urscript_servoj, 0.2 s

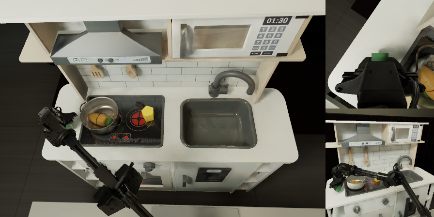R joints 47 36 -38 -9 69 17, 353 349 44, 38 19 -91, 51 -86 3, 27. Camera 3 -1 724, 50 4 -87, -2 -100 -6
servoj([0.8239, 0.6208, -0.6636, -0.1577, 1.2065, 0.2996])
rq_move(125)

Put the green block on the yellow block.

servoj([0.8049, 0.4773, -0.5830, -0.2382, 1.1646, 0.2760])
rq_move(185)
